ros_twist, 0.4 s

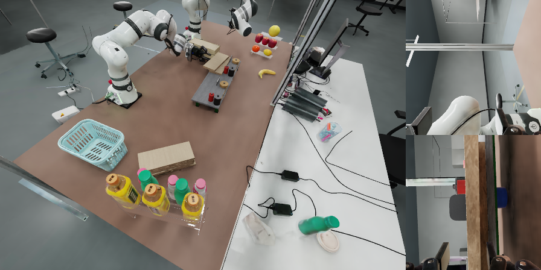R 336 160 110, 100 -6 -7, -7 0 -100, 46. L 362 456 352, -68 73 -5, 3 -3 -100, 74. Camera 857 -1146 874, -21 55 -81, 89 44 7

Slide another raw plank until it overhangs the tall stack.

right_twist: {linear: {x: 0.027, y: -0.046, z: 0.052}, angular: {x: 0.00, y: 0.01, z: 0.14}}
right_gripper: {position: 0.046}
left_twist: {linear: {x: 0.000, y: 0.000, z: 0.000}, angular: {x: 0.00, y: 0.00, z: 0.00}}
left_gripper: {position: 0.074}
